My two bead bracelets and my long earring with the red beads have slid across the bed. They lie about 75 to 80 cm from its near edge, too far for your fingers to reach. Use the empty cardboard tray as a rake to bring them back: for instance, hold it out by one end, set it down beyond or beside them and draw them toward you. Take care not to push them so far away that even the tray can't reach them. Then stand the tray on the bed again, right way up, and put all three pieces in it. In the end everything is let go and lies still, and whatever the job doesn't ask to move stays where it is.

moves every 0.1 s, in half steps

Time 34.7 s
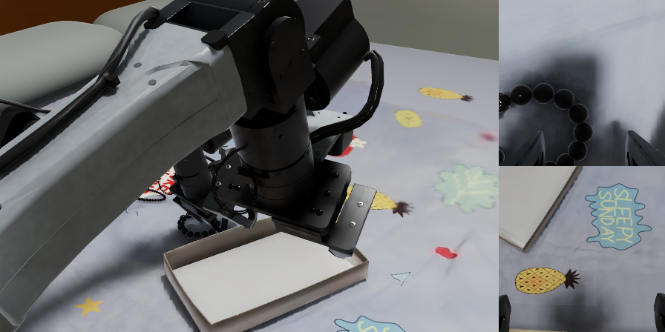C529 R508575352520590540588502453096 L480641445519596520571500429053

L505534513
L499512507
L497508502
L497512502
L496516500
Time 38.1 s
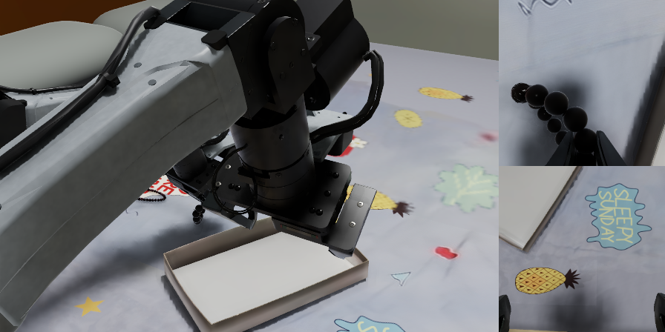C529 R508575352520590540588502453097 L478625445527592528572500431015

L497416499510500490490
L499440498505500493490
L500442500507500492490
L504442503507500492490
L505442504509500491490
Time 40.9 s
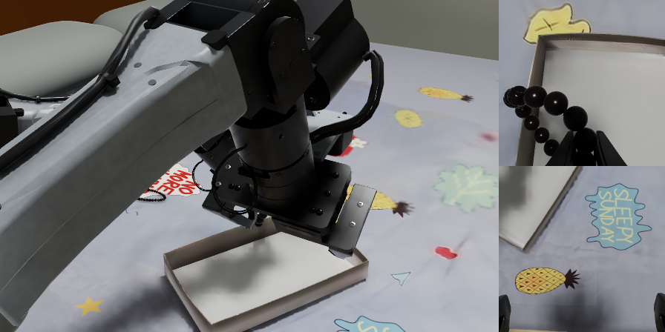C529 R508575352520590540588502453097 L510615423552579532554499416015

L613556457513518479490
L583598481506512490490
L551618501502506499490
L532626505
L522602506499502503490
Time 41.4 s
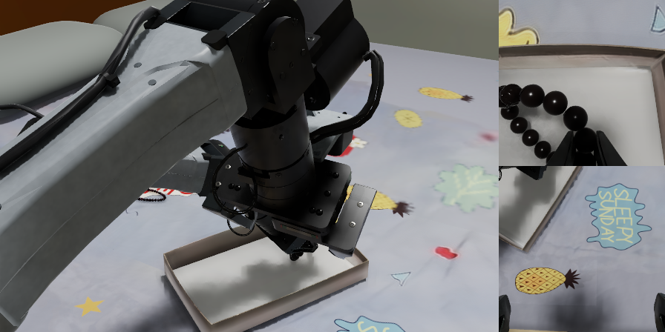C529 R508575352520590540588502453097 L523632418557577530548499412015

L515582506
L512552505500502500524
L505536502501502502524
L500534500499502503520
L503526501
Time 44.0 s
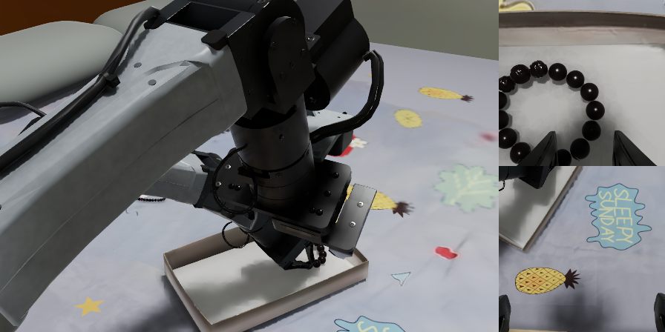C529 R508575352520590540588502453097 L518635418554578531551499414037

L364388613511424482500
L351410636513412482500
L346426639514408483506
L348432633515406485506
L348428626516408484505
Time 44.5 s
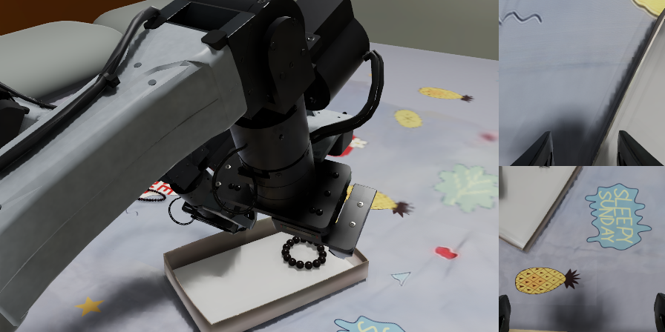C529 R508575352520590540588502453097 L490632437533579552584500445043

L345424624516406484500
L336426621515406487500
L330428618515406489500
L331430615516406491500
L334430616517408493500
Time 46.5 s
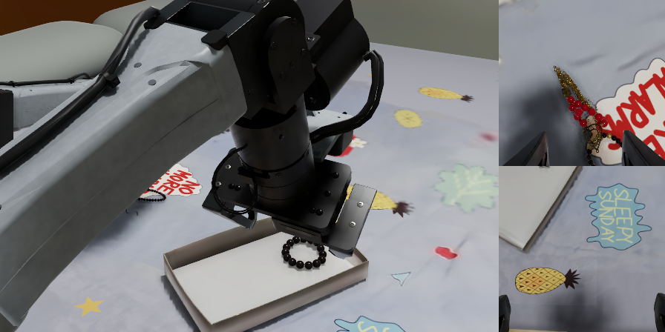C529 R508575352520590540588502453097 L432624477469573561588497547049

L500496500
L500496500
L502496499
L502496499
L502496499
L500494500
L502492499
L502492499
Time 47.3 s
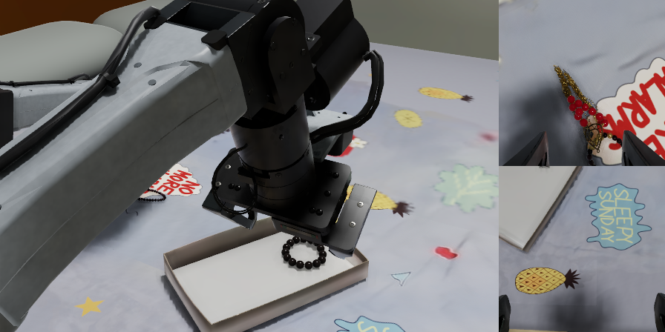C529 R508575352520590540588502453097 L432624477469573561588497547049

L502494499
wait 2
L502504499
L500504500
L494520517500496496505
L487536535501490493505
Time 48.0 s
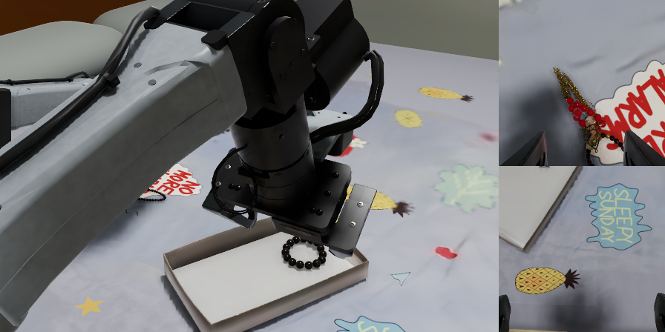C529 R508575352520590540588502453097 L432623477470573561588496547051

L483566548495486491507
L479598560491482491500
L480620541480486497500
L485622513471492505500
L493596492476498506500
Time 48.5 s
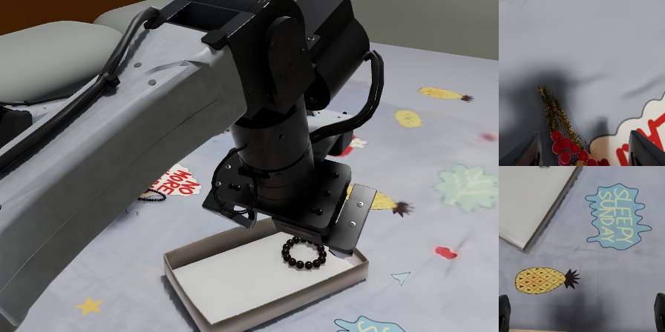C529 R508575352520590540588502453097 L429633487469576557583493555057

L498568488482500505500
L497556486489500504500
L497554490490500503500
L498556492492498502500
L500548496494498501500
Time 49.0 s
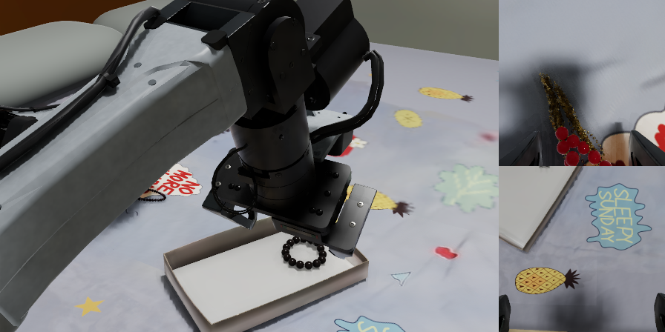C529 R508575352520590540588502453097 L428638486467578554583497555057

L501542497
L500542496
L500542496494500501500
L499542494494500501500
L499540494492500502500
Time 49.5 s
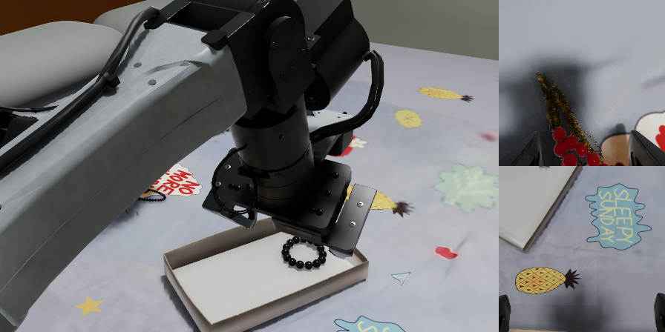C529 R508575352520590540588502453097 L428640486468578554583496555057

L500534496494500501500
L501526497
L501526497
L499522498
L500514500
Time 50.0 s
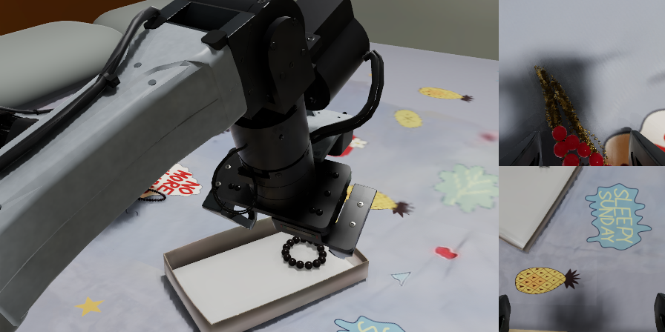C529 R508575352520590540588502453097 L428641486467578553583497555057

L500514500
L501514497
L500514496
L500514496
L498514497
L500514496
L500512496
L500512496
L500512496
L500512496497500502460
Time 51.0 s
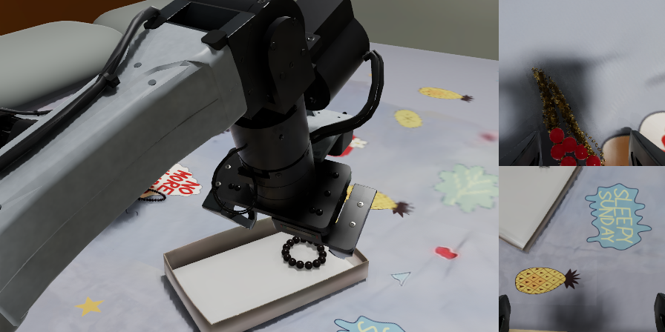C529 R508575352520590540588502453097 L428641486466578553583498556048

L500512496497500502460
L503510498497502499460
L505510497498502497477
L505510497498502497478
L505510497498502497478
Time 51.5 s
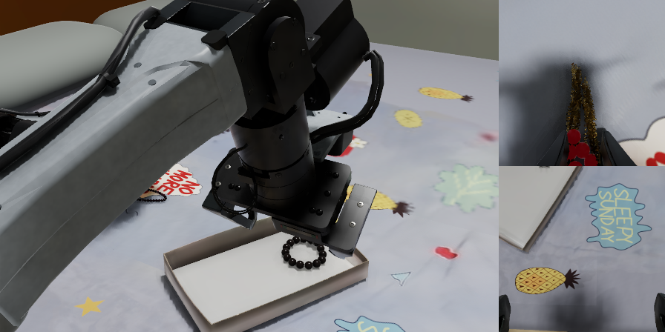C529 R508575352520590540588502453097 L427642486465577553583499556022

L505510497
L505482493500502496490
L503456489503502494490
L501414486509502492490
L500372479513502490490
L499356482516502491490
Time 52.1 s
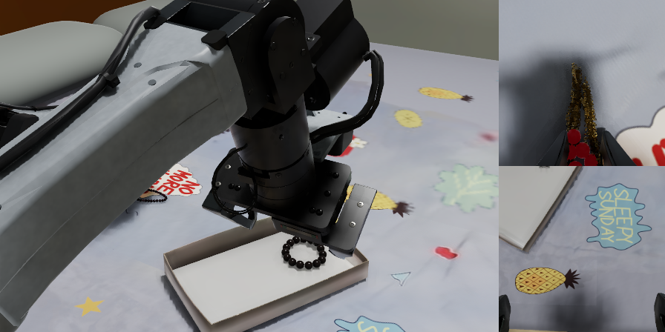C529 R508575352520590540588502453097 L427641483467579551583499555022

L500342491523500492490
L499348503527500494490
L500366504525498495490
L498386505521498497490
L500396504520498498490
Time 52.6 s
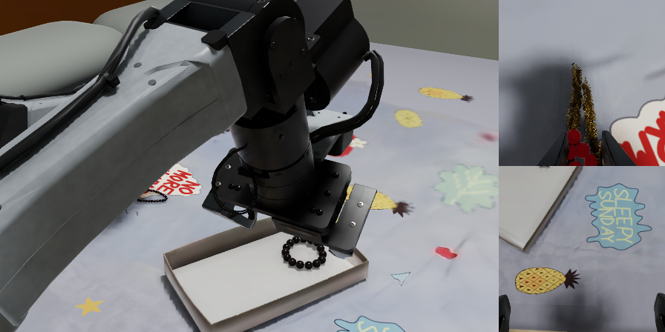C529 R508575352520590540588502453097 L427635482469579552583496555022

L499396507521498497490
L500396509521498497490
L500396509523498496490
L499402510521498497490
L499422510518498499490
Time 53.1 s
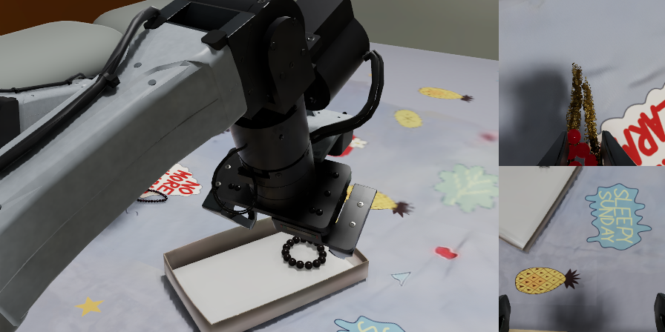C529 R508575352520590540588502453097 L428625482470576557583491555022

L498456508512498500490
L497494504
L499518498
L499520498
L501520497
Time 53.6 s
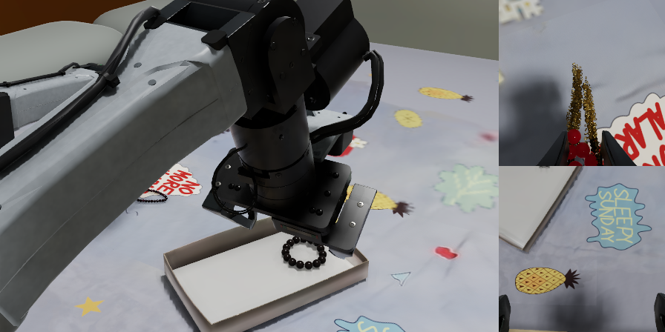C529 R508575352520590540588502453097 L427619483469573561583489555022

L501520497
L502516499
L502510499
L503508501
L500510500
L500508500
L518508483497506499490
L537508463497512499490
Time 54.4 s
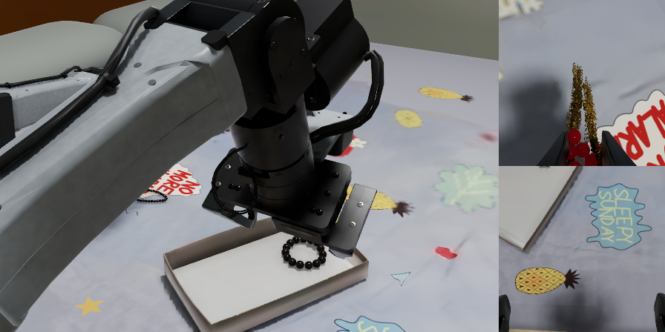C529 R508575352520590540588502453097 L428623482469574559583491555022

L574502427498522501490
L606474402503530496490
L629444391509536492490
L637434389512538489490
L630446388510538490490
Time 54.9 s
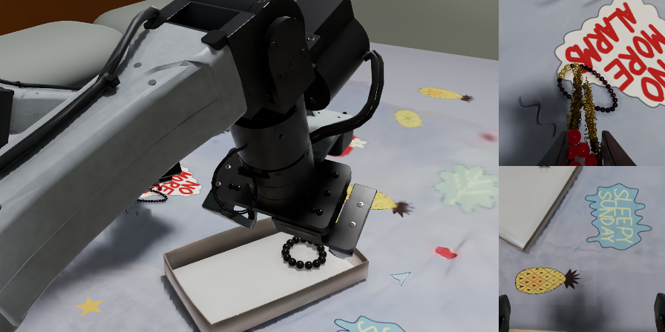C529 R508575352520590540588502453097 L450625460481576562593495535022

L623462388505536493490
L617474386502534495490
L618474383502534495490
L616474380502534495490
L615470378502534495490
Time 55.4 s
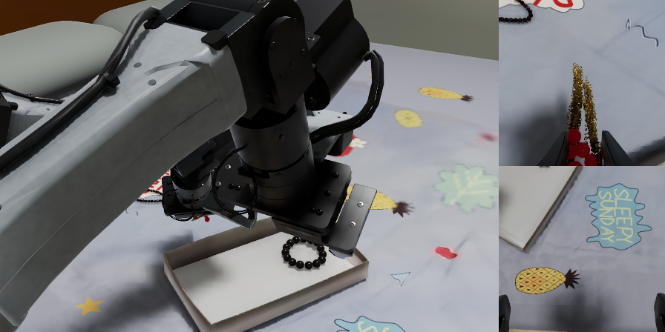C529 R508575352520590540588502453097 L476625434498576565600495509022

L616468380502532495490
L615468383500532496490
L602496408499526498490
L585544427496520505490
L547596465492510514490
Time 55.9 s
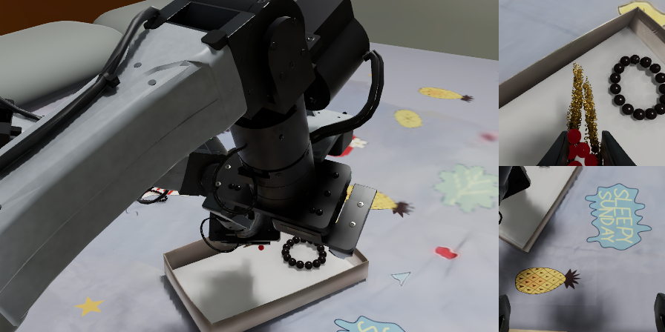C529 R508575352520590540588502453097 L499623412515575565599492486022

L522620490489504518490
L508598507491500512490
L511566512493498504490
L512526514496498497524
L511506515499498494524
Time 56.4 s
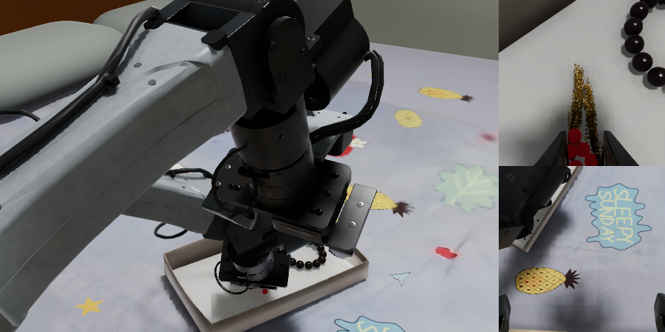C529 R508575352520590540588502453097 L501639410509578561599500485034

L508498514499498494521
L505500513
L501500511
L500502512
L499502510
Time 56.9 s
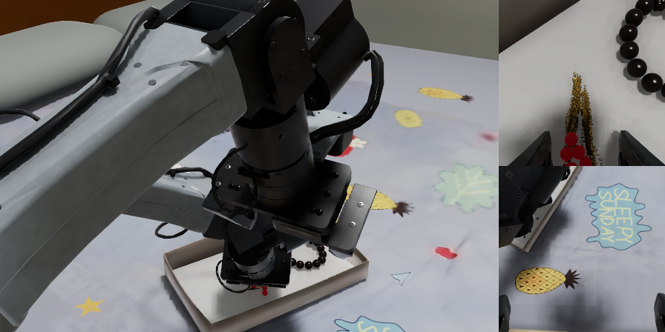C529 R508575352520590540588502453097 L501639411510578562599499485045

L500502509
hold
L502504499
L500506496
L498506497
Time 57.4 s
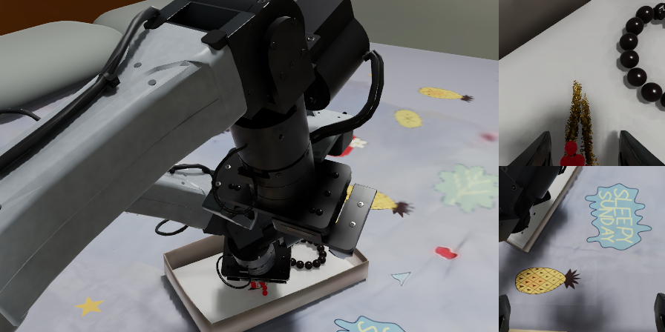C529 R508575352520590540588502453097 L502639412511578561599497486045

L498506497
L498502497
L499502498
hold
L496476497502500499500
L495450496503500496500
L485412506503502494500
L476374518506504490500
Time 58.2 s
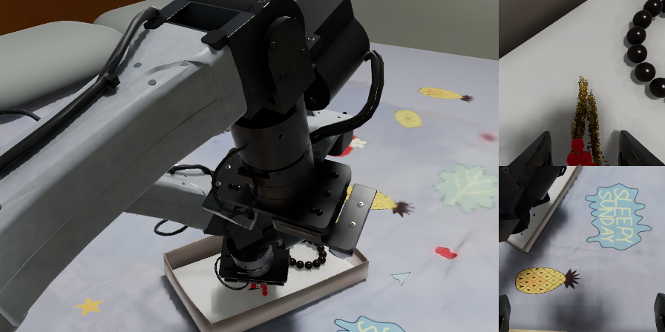C529 R508575352520590540588502453097 L500639412509579561599499486045

L445368554501514490500
L413380590496522493500
L383422623492530502494
L379456636488538507494
L388480627487546510493
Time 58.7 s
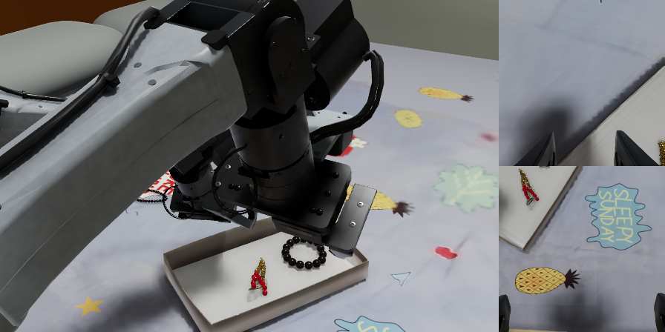C529 R508575352520590540588502453097 L479625434513583554598499478039

L398482612485554511500
L404474607486556508495
L404466607488556507500
L416464600489554504495
L425484588488550507500
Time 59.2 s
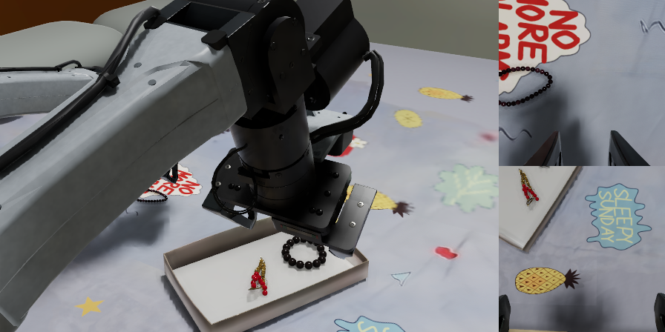C529 R508575352520590540588502453097 L457621458519588544591500459032

L448508550487544510500
L464514522487536510500
L489508497490528506500
L506494490494520501500
L509488491498512497500
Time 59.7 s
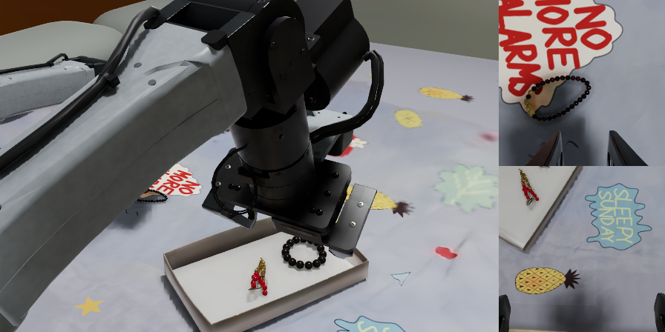C529 R508575352520590540588502453097 L448624467520592534583502445031

L508490493500508496500
L508490498501506497500
L506490499501506497500
L506490499
L505490502
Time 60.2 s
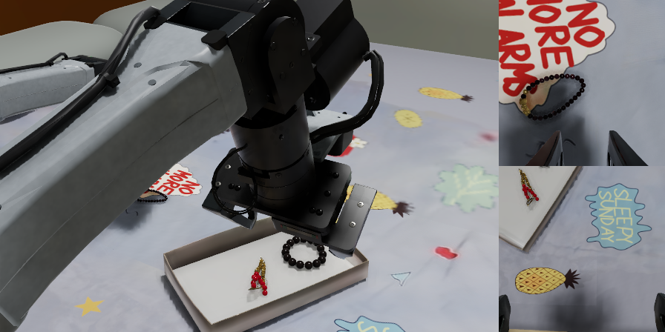C529 R508575352520590540588502453097 L448624466522592532581501442031

L504492503
L502492503
L501494502
L501494502
L501494502
L499494503
L501496502
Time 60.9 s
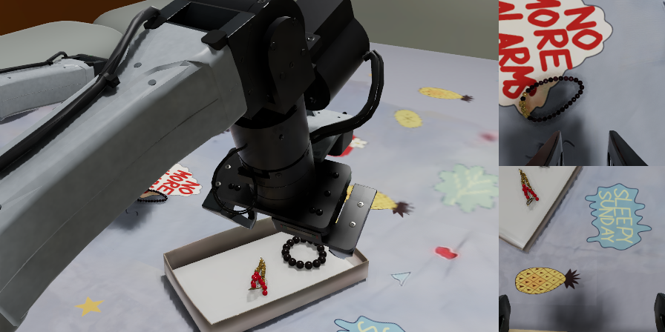C529 R508575352520590540588502453097 L449623466523592533581501441031

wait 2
L485508515502488499500
L472516527502478499500
L449536552499460498500
L424558573497442499500
L424584573492444502500
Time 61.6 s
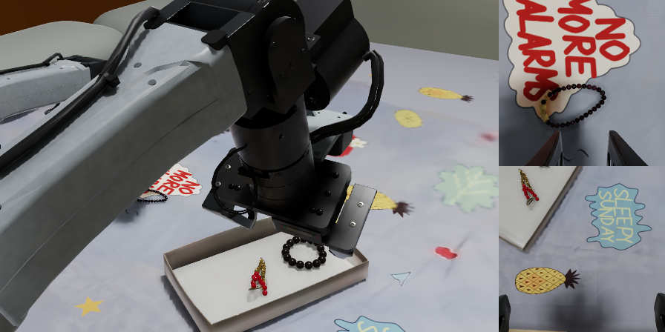C529 R508575352520590540588502453097 L445624471521591536588499452031

L436600559488452507500
L465590531486470508500
L482572512486482508500
L492552498490490506500
L492540493494494506500
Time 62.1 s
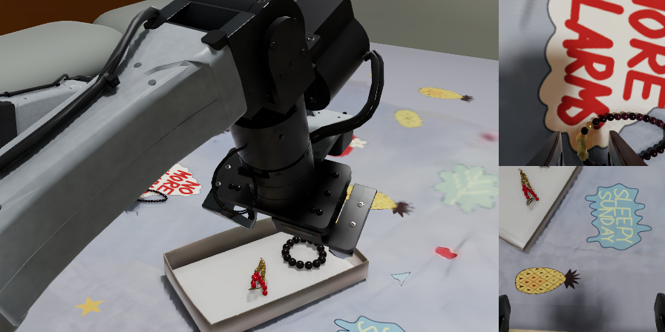C529 R508575352520590540588502453097 L437637480512593534595499470031

L491540491494496506500
L492544491494496506500
L494540494496496505500
L494542494497496504500
L494538494496496505500
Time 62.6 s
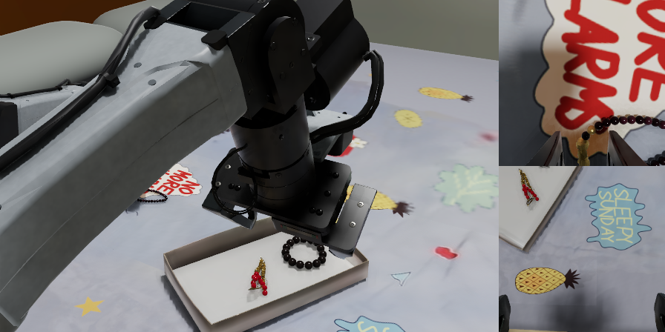C529 R508575352520590540588502453097 L437641479512594533595499470031

L494530494496496505500
L495518498
L495518498
L495518498
L496518497
L496518497
L498518497
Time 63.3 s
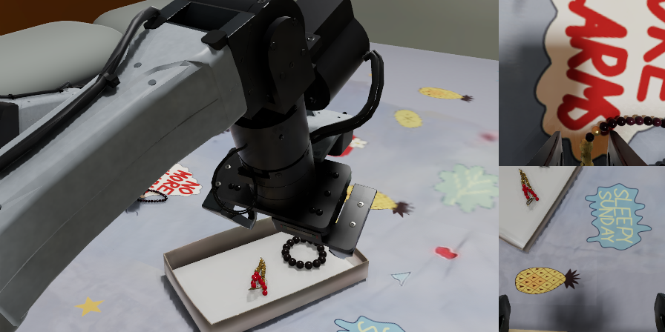C529 R508575352520590540588502453097 L437642479510594533596500472031

L498516497
L500516496
L499516494
L499516494
L499514494
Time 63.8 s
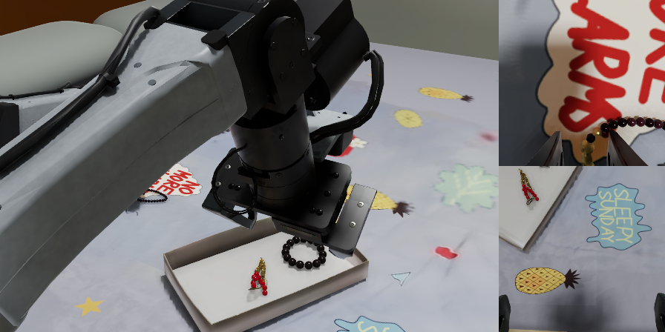C529 R508575352520590540588502453097 L436642479510594534596500472031

L499516494
L499514494
L499514494
L499514494
L499514494
L499514494
L499514494
L499512494
L499514494497502499469
L499512494497502499469
L506514490495502498488
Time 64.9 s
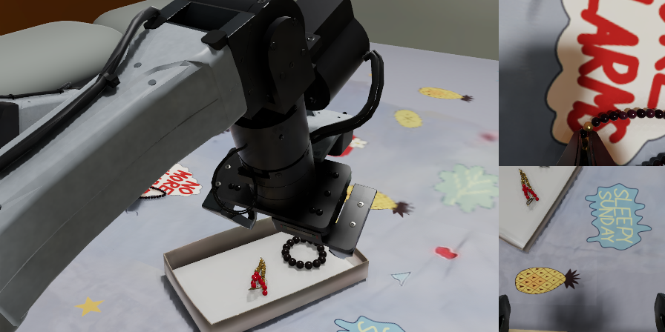C529 R508575352520590540588502453097 L435642480508593536596502473006

L506514485492502498494
L506514485492502498494
L504514486492502498494
L505486484496502497494
L503458480500504496494
L500416475505504493494
L498372471509504491494
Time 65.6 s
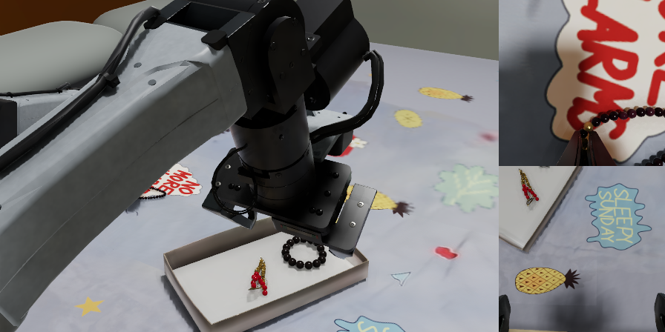C529 R508575352520590540588502453097 L435642480508593537596502473006

L500356475511502491494
L503340489519502489494
L505356497521502488494
L507378501519502489494
L507400501516502491494
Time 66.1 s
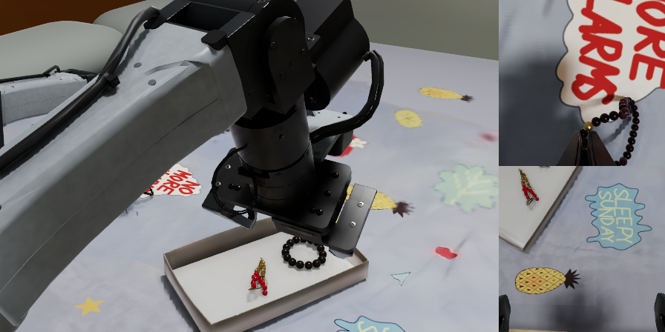C529 R508575352520590540588502453097 L434632476509593536596501473006

L507414501514502492494
L507414501514502492494
L506414503514502492494
L506416503514502492494
L506424506514502492494
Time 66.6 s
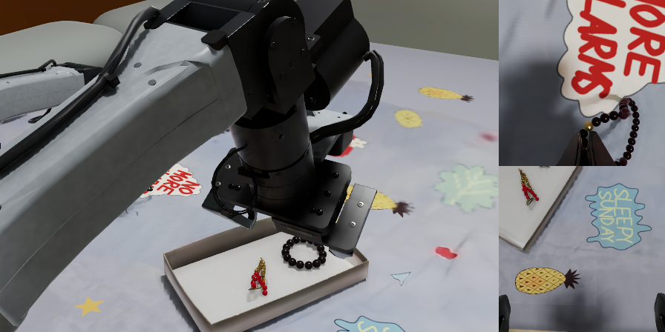C529 R508575352520590540588502453097 L434627475510592538596501472006

L507442508512502493494
L506468506507500496494
L503496505
L501512502
L500518500
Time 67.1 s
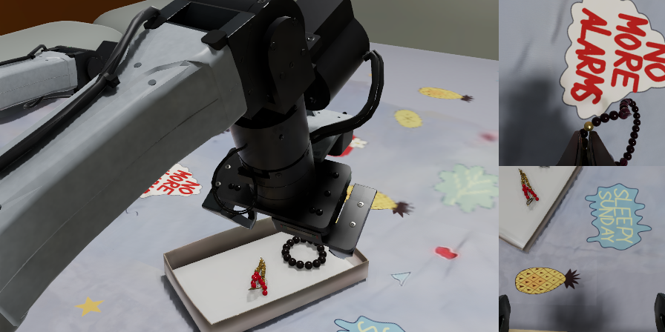C529 R508575352520590540588502453097 L435619476513589543596499472006

L499520498
L500520500
L498518501
L500518500
L498518501
L498518501
L500512500
L500506500
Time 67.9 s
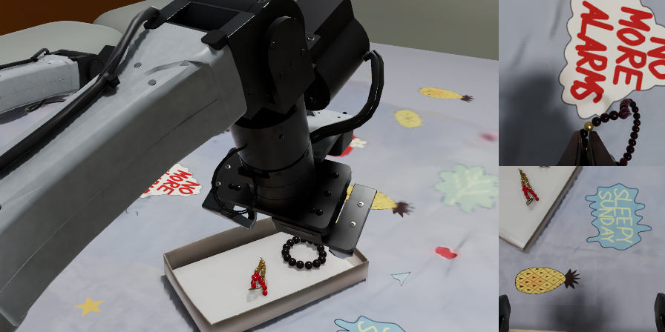C529 R508575352520590540588502453097 L435622476513590541596499472006

hold
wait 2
L513498479500506500494
L527494458500510500494
L552488413500522500494
L575458385505530497494
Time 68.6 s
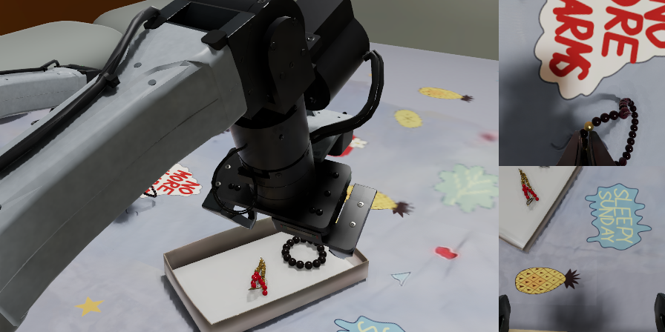C529 R508575352520590540588502453097 L439629467511594534594501467006

L594424369512536493494
L603412369516540488494
L599424366513540490494
L590444362508538493494
L588458362504538495494
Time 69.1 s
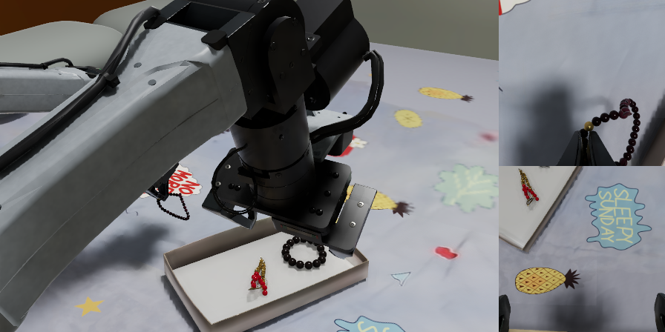C529 R508575352520590540588502453097 L460621438522592531582500443006

L586462358504538495494
L578472369504534495494
L570482380503530496494
L548518423502518499494
L531552457500510500494
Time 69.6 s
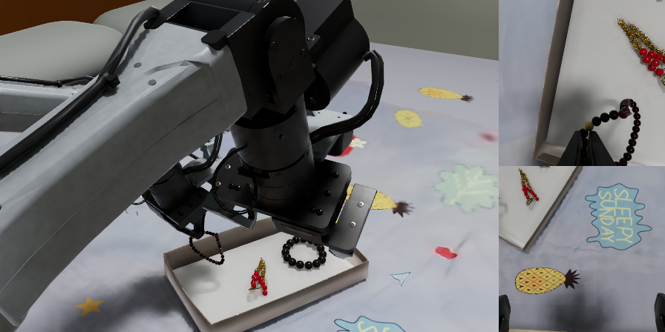C529 R508575352520590540588502453097 L476622412528593524566500425006

L513578490498502501494
L509596509497498504494
L508588514
L505572513498496501494
L502536512500496500524
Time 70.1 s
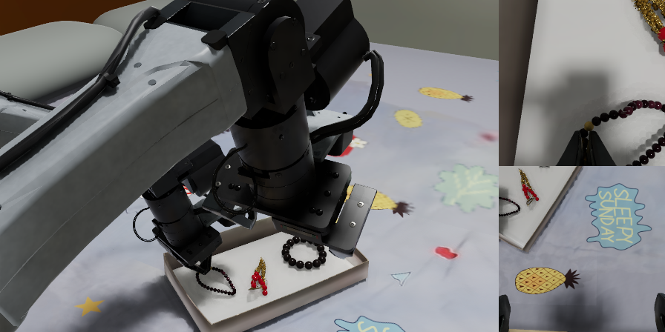C529 R508575352520590540588502453097 L478638411525595522565500424009

L502512512501496497524
L499502510501498497518
L496498509
L497498506
L494500506
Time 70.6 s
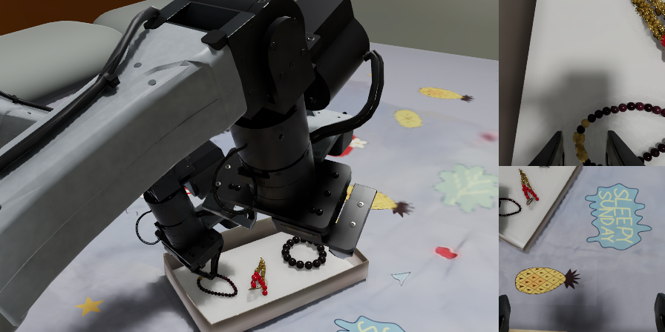C529 R508575352520590540588502453097 L479639412525594522565500424029

L494500506
L493500504
L493500504
L494500501
hold
